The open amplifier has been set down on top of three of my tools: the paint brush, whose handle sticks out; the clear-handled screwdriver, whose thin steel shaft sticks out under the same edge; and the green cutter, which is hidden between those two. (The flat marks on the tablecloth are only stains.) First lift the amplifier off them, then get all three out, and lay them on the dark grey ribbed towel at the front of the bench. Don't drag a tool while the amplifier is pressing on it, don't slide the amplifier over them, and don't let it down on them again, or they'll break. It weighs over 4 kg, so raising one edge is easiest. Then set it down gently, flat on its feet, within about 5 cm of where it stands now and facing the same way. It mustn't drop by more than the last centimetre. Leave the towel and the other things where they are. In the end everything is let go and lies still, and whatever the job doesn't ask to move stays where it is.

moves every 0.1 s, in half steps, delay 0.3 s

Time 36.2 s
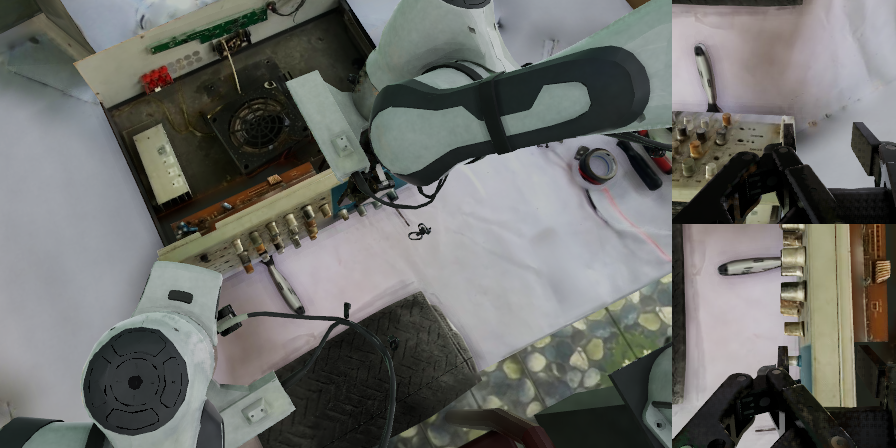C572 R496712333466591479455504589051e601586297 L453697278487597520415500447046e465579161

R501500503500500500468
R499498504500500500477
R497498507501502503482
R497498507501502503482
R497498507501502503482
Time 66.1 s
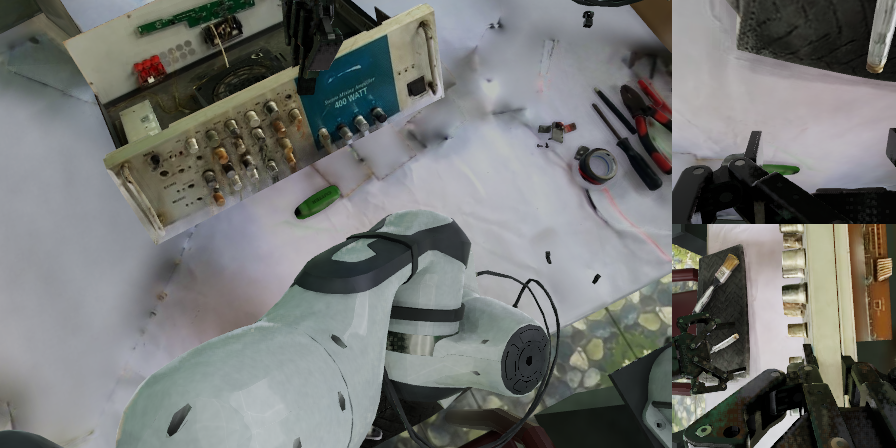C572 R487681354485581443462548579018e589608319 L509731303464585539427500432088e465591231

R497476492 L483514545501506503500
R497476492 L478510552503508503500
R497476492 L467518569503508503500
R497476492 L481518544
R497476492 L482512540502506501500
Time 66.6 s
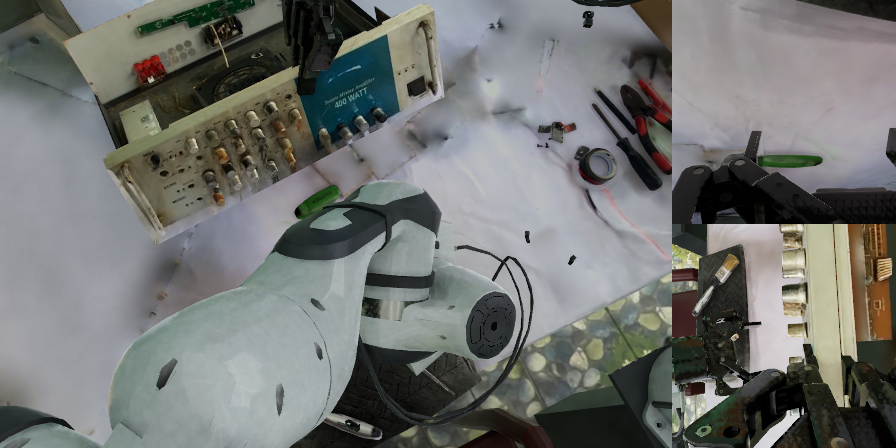C572 R487681354485581443462548579018e589608319 L503734317465583543423500437088e464595235

R497476492 L482504540504508501500
R497476492 L473510548502506501500
R497476492 L485512528
R497476492 L491506522501504503500
R497476492 L492502521503506503500
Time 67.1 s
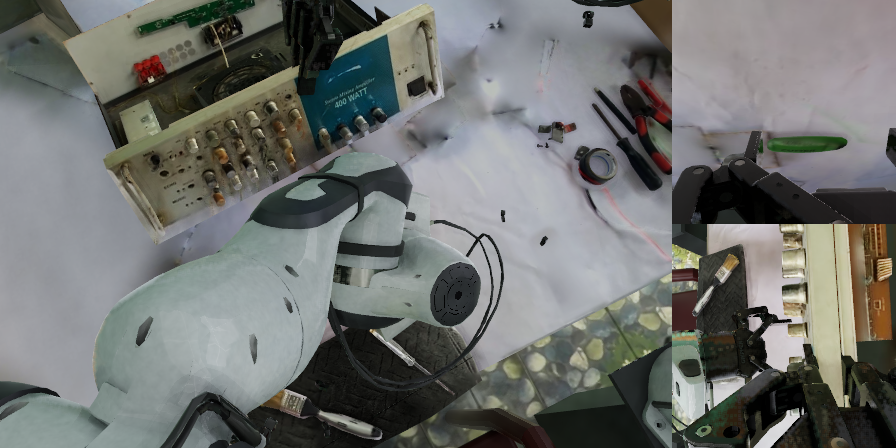C572 R487681354485581443462548579018e589608319 L496738328467582546419500441088e462599240

R497476492 L486504525501506503500
R497476492 L488506521
R497476492 L492504516500504500500
R497476492 L493504512
R497476492 L493504512
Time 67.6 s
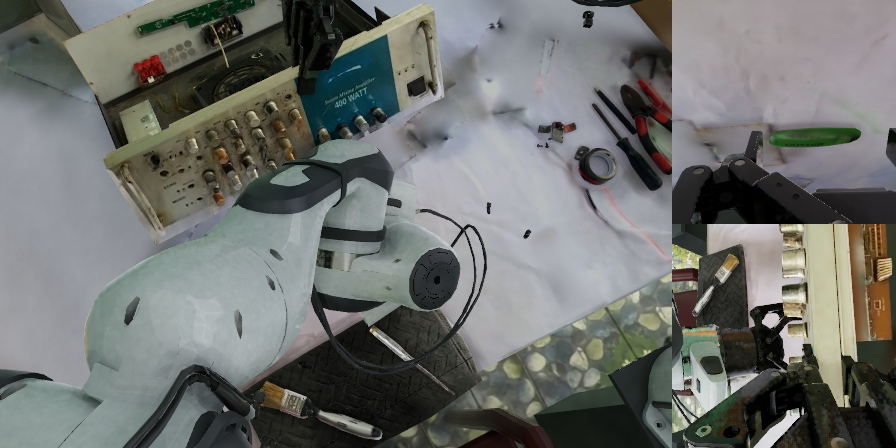C572 R487681354485581443462548579018e589608319 L494739333467581548417500444088e460602243

R497476492 L492504514
R497476492 L494502515
R497476492 L496502509
R497476492 L500500506
R497476492 L499500502
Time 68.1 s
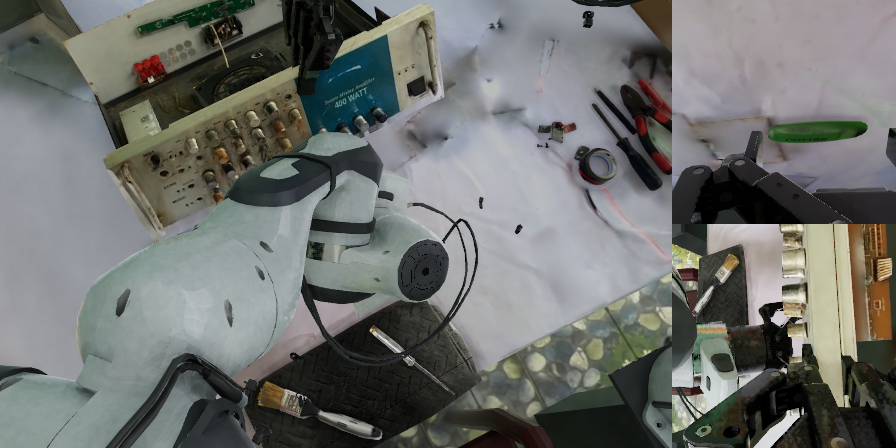C572 R487681354485581443462548579018e589608319 L492740336468581549416500445088e459603244

R497476492
R497476492
R497476492
R497476492
R497476492
R497476492
R497476492
R497476492
R497476492
R497476492
R497476492 L495510509
R497476492 L489520517
R497476492 L484522524
R497476492 L487514523
R497476492 L492504516
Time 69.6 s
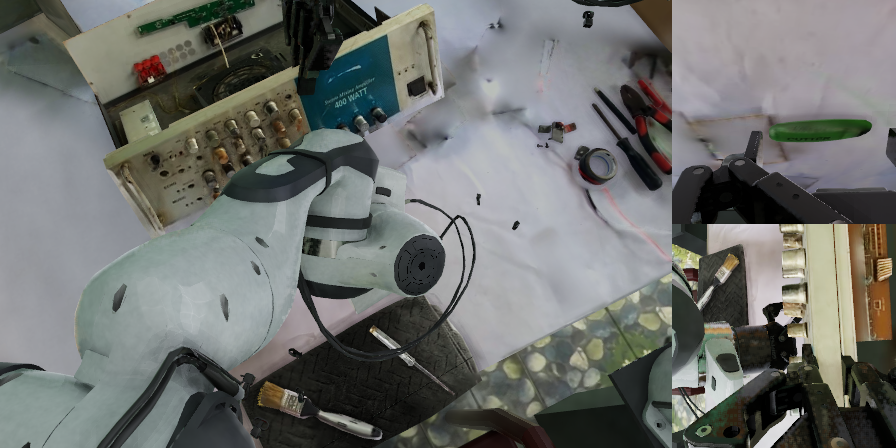C572 R487681354485581443462548579018e589608319 L491741338468581549416499445088e459604245

R497476492 L495502509
R497476492 L499502504500500500460
R497476492 L499500502502500501460
R497476492 L499500502502500501460
R497476492 L500500500500500500460
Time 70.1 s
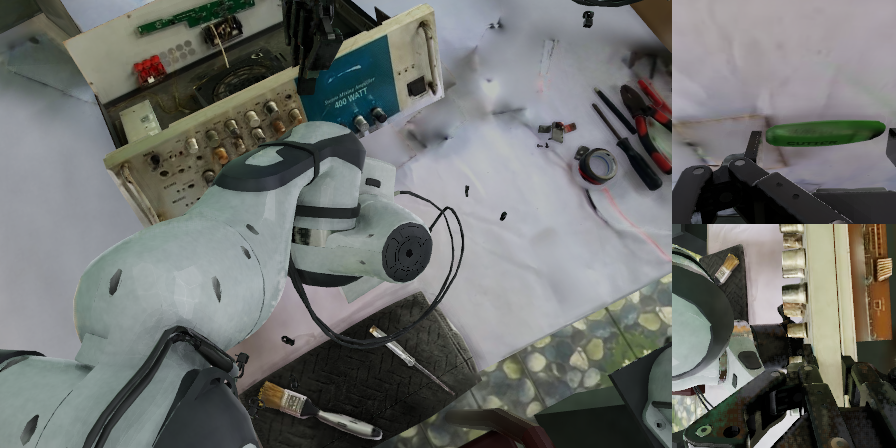C572 R487681354485581443462548579018e589608319 L488744342468581549416500445085e458607248

R497476492 L500500500500500500460
R497476492 L500500500500500500460
R497476492
R497476492
R497476492
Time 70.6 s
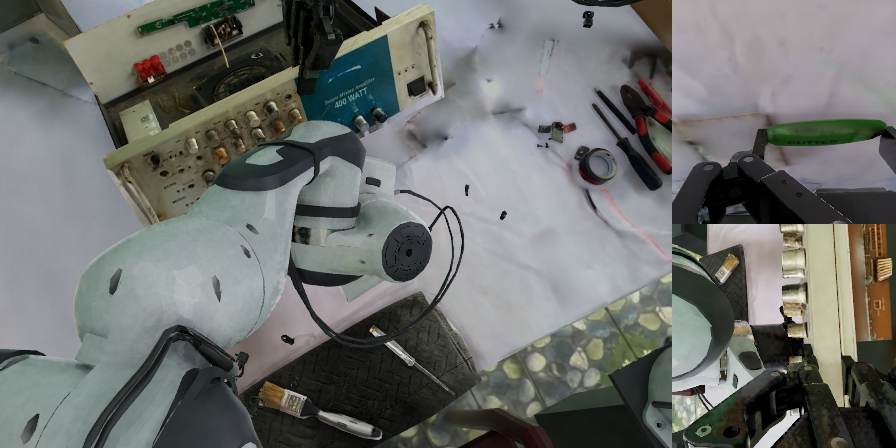C572 R487681354485581443462548579018e589608319 L489743342468581549416500445081e458606247

R497476492
R497476492 L501494496
R497476492 L502488494
R497476492 L509476482
R497476492 L516470470
R497476492 L514480475
R497476492 L502492490
R497476492 L496502500
R497476492
R497476492
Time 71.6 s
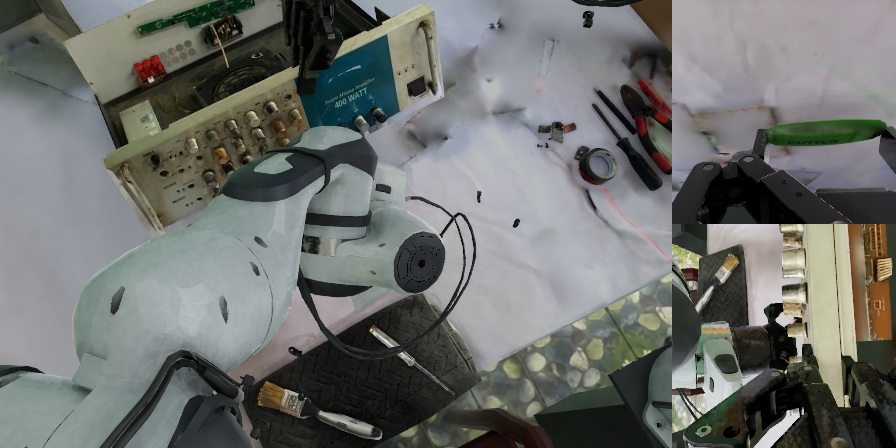C572 R487681354485581443462548579018e589608319 L491739338468581549416500446081e459603244

R497476492
R497476492
R497476492
R497476492
R497476492
R497476492
R497476492
R497476492
R497476492 L503494471
R497476492 L503488441500502500490
R497476492 L504482422
R497476492 L504482427
R497476492 L505490431501502498490
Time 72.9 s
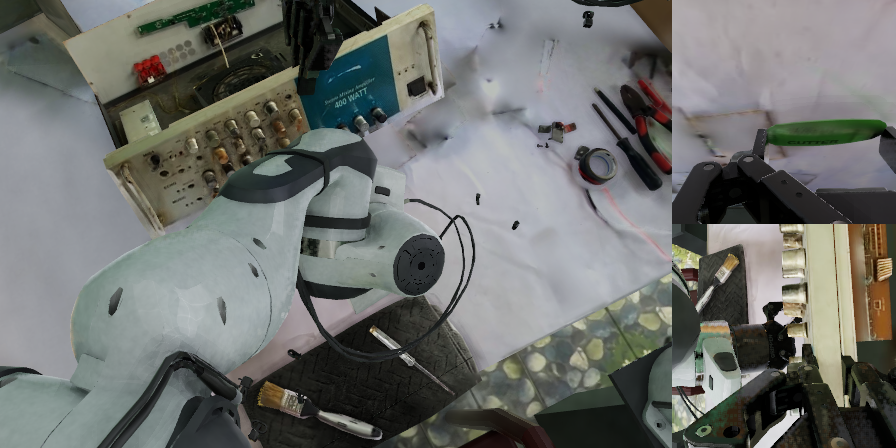C572 R487681354485581443462548579018e589608319 L491738333468581549416499446081e459601242

R497476492 L503494452
R497476492 L501494451
R497476492 L504498444500502500490
R497476492 L506500423
R497476492 L504496450
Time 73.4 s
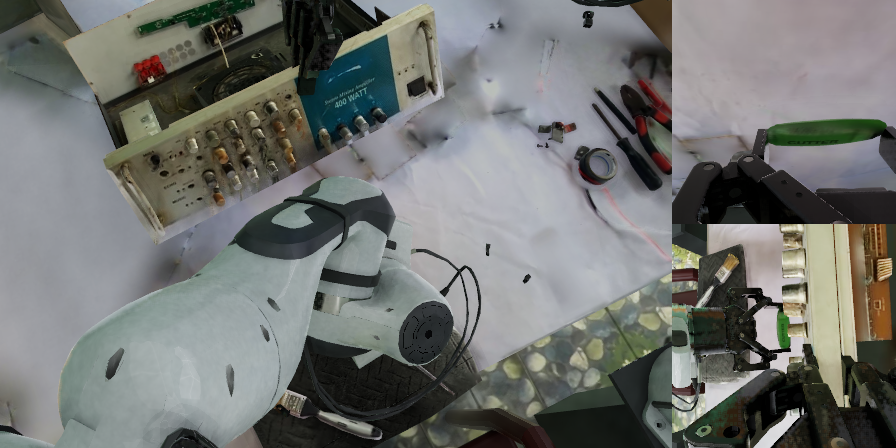C572 R487681354485581443462548579018e589608319 L492735318469581549415500447081e460593234

R497476492 L503496454503502499490
R497476492 L502502443
R497476492 L504502433
R497476492 L505494436502502501490
R497476492 L505496442
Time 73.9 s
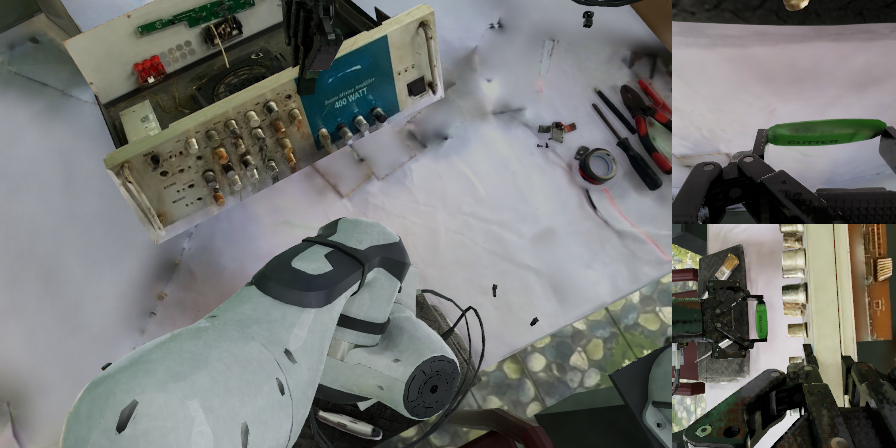C572 R487681354485581443462548579018e589608319 L493736301470582549414500448081e461588226

R497476492 L501500451
R497476492 L503498463503502499490
R497476492 L502502467
R497476492 L502504462
R497476492 L503500480
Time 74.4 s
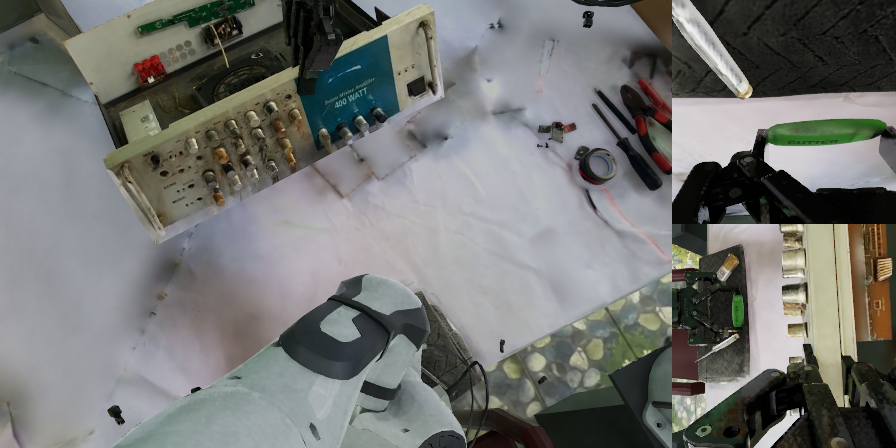C572 R487681354485581443462548579018e589608319 L494735288470581551414500450081e463584220

R497476492 L502502488500502500490
R497476492 L501508485
R497476492 L502510484
R497476492 L505510487
R497476492 L501508492
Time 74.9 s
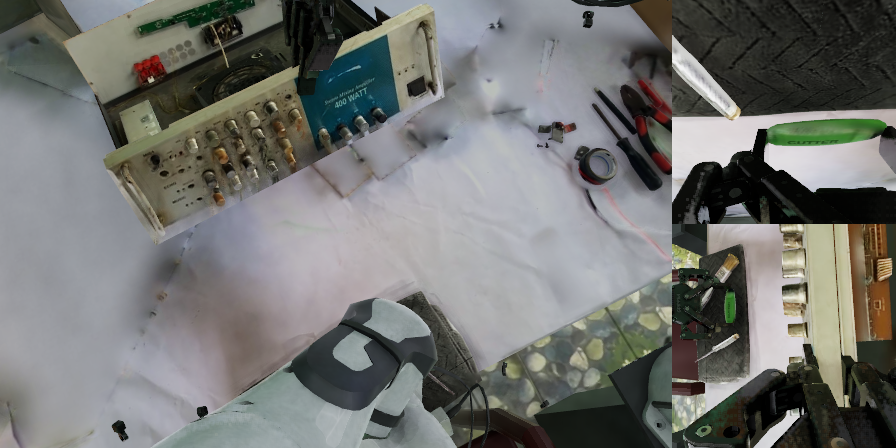C572 R487681354485581443462548579018e589608319 L494736282471581551413499451081e464583217

R497476492 L501510492
R497476492 L503510493
R497476492 L504512491
R497476492 L504508495
R497476492
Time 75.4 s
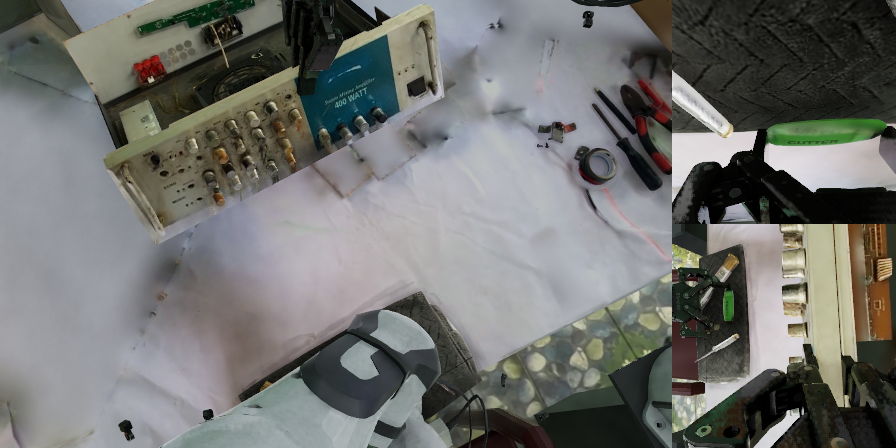C572 R487681354485581443462548579018e589608319 L494738279471581551413499451081e464584218

R497476492
R497476492
R497476492
R497476492
R497476492
R497476492
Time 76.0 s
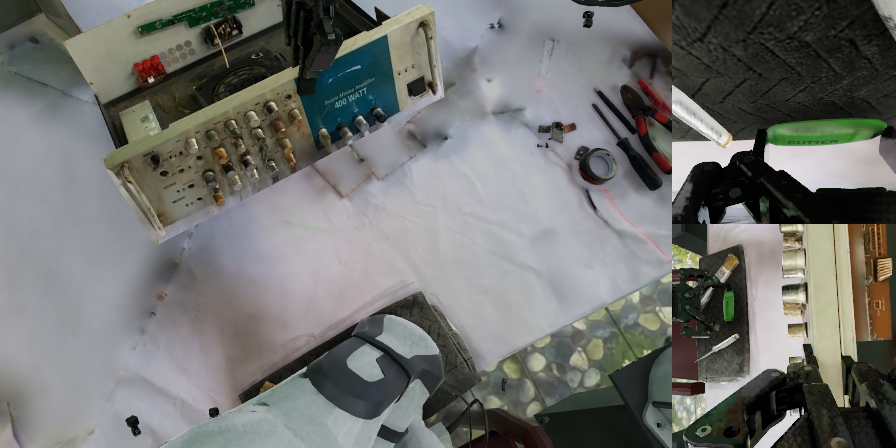C572 R487681354485581443462548579018e589608319 L495738279471581551413500451081e465584219

R497476492
R497476492
R497476492
R497476492
R497476492
R497478490 L500498500500502500514
R498480489 L500496500500502500508
R500484483500500504490 L498494499500500500508
R503488482 L498490499
R504492478504500506490 L497462497
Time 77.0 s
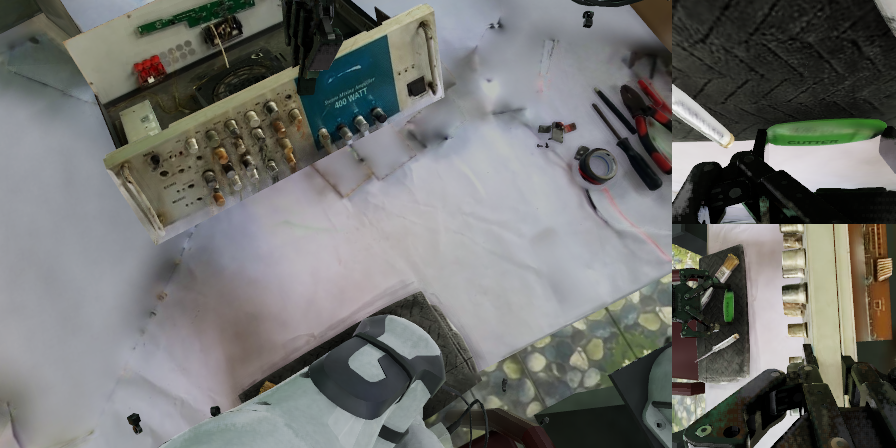C572 R487681354485581443462548579018e590607318 L495739279471581551413500452086e465584218

R504492478504500506490 L497436497
R505494476504500506490 L486420492
R504492478504502506490 L472430485
R503490480502502505490 L465438480
R502486484 L479458488
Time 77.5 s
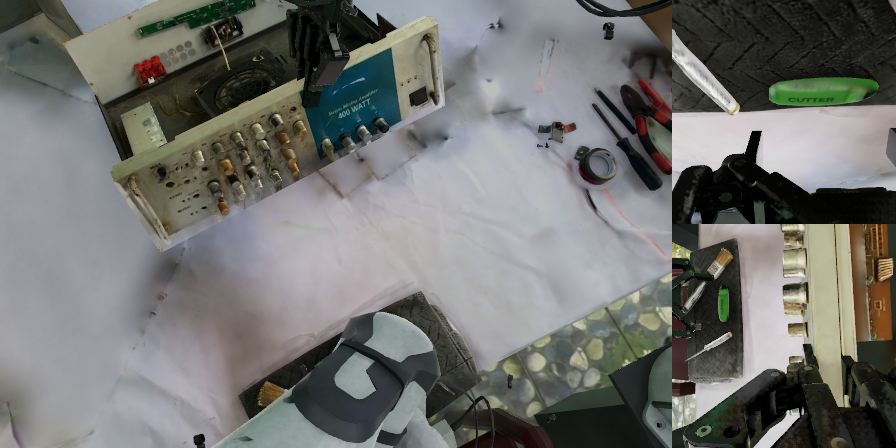C572 R488684351483583447460544581018e592603316 L495730280471581552413500451088e464580209

R502486484502500505490 L470466484493502495500
R503490482504500506490 L454470480486502492500
R505496476506500507490 L438454478482502491500
R503490482 L460464482488502493500
R502488484502500505490 L465474478487502495500
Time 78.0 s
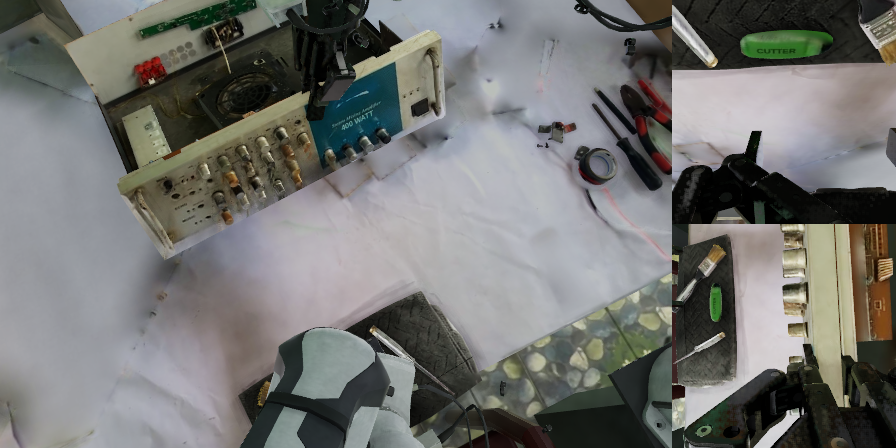C572 R489688349481585451459539583018e594598312 L488717276473583550412500452088e461575187

R504490484504500506490 L457470479485502494500
R505498481506500507490 L440456477484502492500
R504490484 L459470478488504491500
R503490486503500503490 L465474480486502492500
R504494484504500506490 L456468481484502492500
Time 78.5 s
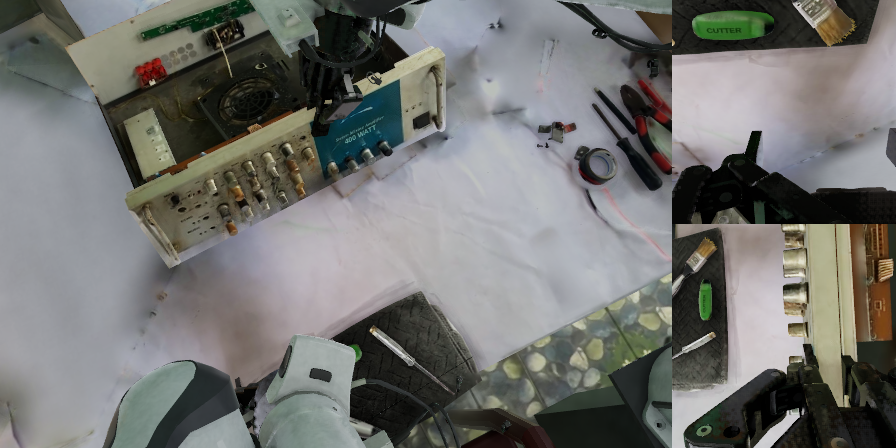C572 R491693345478587456458532585018e596594308 L473706272479590538412500453088e450577167

R505500481506500507490 L448458478482504491500
R507506477510500508490 L455464477481504488500
R507506477510500508490 L465474480475504486500
R507510477512500509490 L482482491484504492500
R508510479510500506490 L496490499494502498500
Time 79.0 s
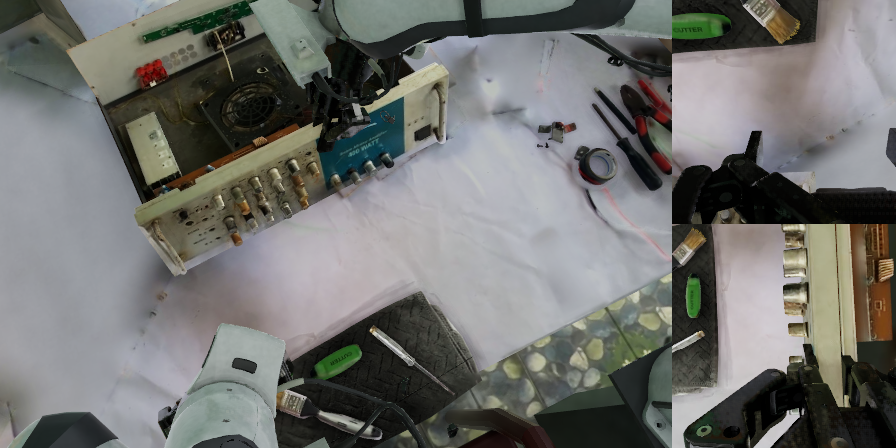C572 R492697342476589461457527586018e598591305 L463699267486595527411500455088e436582153

R507510481510500506490 L505502498
R507512481512500507490 Le489502502
R507512481512500509490 Le487504499
R506508485510500506490
R504502489509498505490
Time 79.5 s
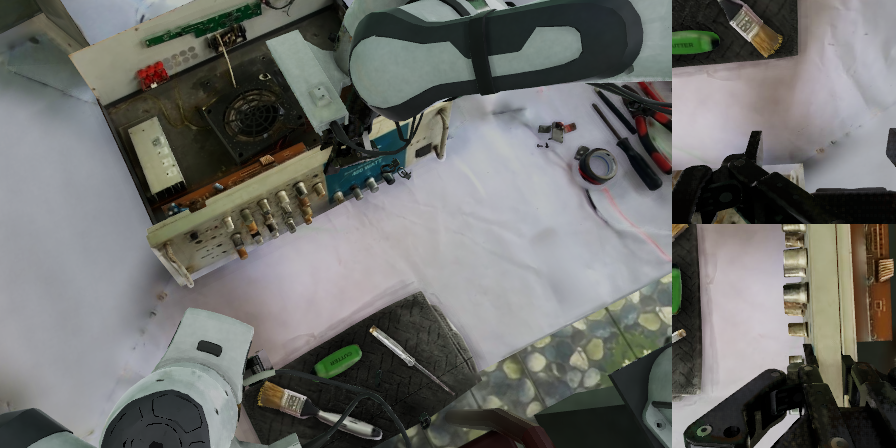C572 R494706337471591470456515589018e599588300 L460696265490598518410499456088e431584150

R504502491509498505490
R501500492507498505490
R501496492507500505490
R500490496
R500490496
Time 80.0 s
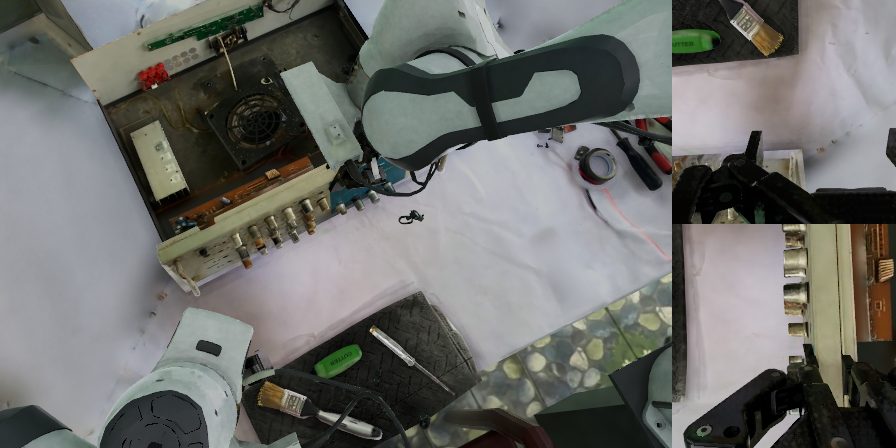C572 R496713335467592477456506590018e599587298 L460696265491598518410500456088e429584151

R499490497504498501490
R499492497 Le487504501
R500494496506498502490 Le486504503
R499492497
R500496496
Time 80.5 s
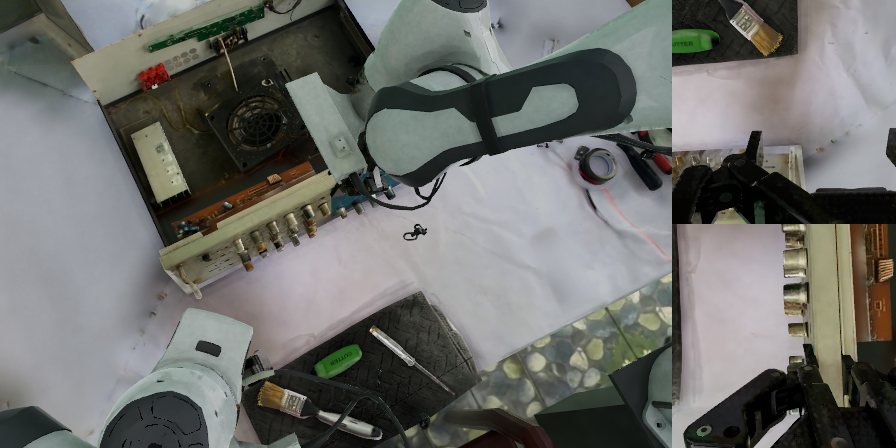C572 R496714334466592479456504590018e599586297 L460696265491598519410500456088e429585151

R500498496503498503490
R500498496
R501498496
R502498494
R502498494
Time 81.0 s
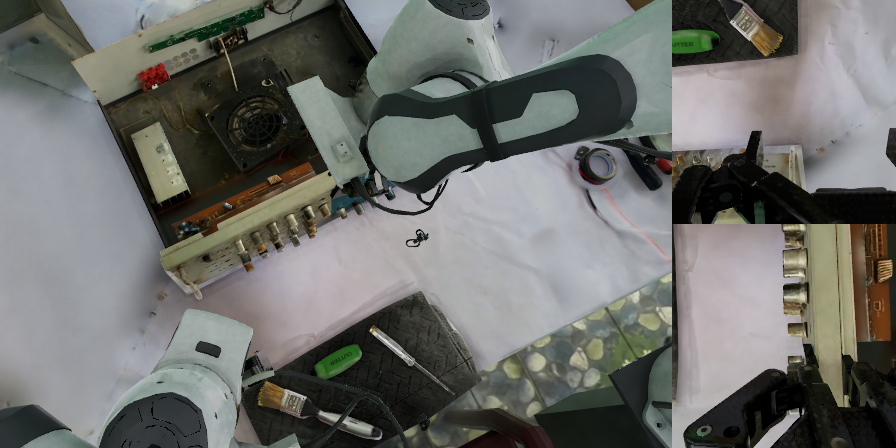C572 R496714334464591481456502590018e599586297 L460696265491598519410500456088e428585151

R502498494
R502498494
R502498494
R502498494
R502498494
R501500496
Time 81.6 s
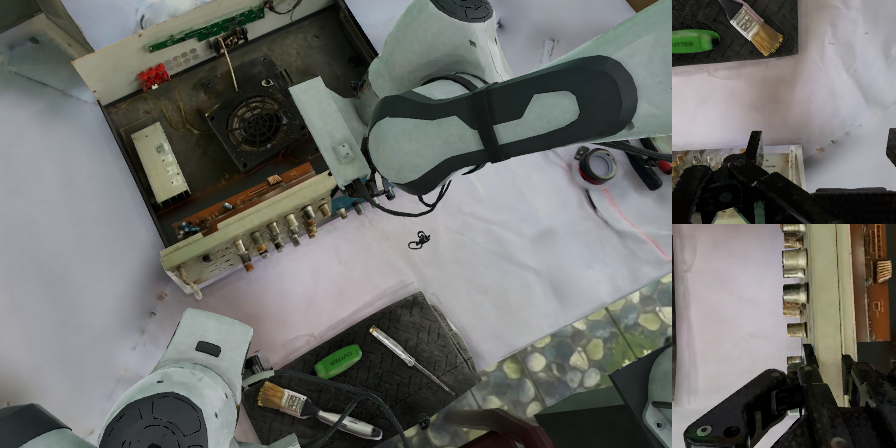C572 R496714334464591481456501590018e599586297 L460696265491598519410500456088e428585151

R501500496
R501498496
R501498496
R501498496501500498538
R501496496501500498538
R503494497501500498537
R510502502499500497529
R524484511498500499520
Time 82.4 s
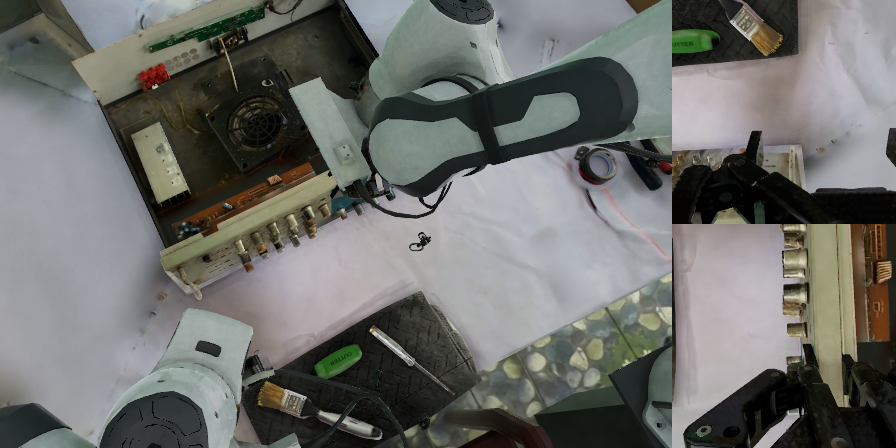C572 R495713333464591482456500590028e600585296 L460696265491598519410500456088e428585151

R528456515500500500511
R542420518501500498534
R547408516499498497531
R547416518498498499532
R540430519498500499525
